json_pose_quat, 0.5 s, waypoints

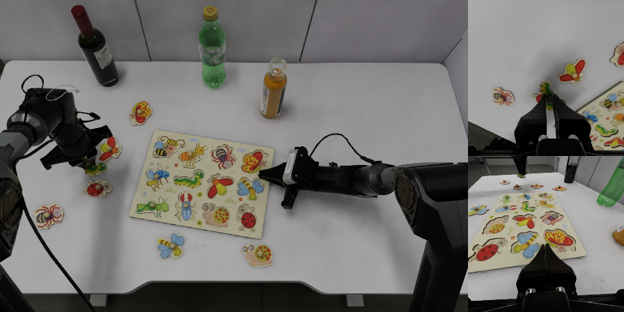R 361 -78 17, 24 85 -46, 96 -27 0, 0. L 367 319 64, -2 4 -100, 58 -81 -4, 11. Camera 9 -3 847, 44 0 -90, 1 -100 1
{"right": {"position": [0.361, -0.078, 0.017], "rotation": [0.314, -0.681, -0.518, -0.412], "gripper": 0.000}, "left": {"position": [0.367, 0.319, 0.064], "rotation": [0.022, -0.952, -0.306, 0.003], "gripper": 0.011}}

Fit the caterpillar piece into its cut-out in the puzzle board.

{"right": {"position": [0.359, -0.081, 0.010], "rotation": [0.309, -0.688, -0.520, -0.401]}, "left": {"position": [0.350, 0.141, 0.072], "rotation": [0.025, -0.803, -0.595, 0.038], "gripper": 0.000}}
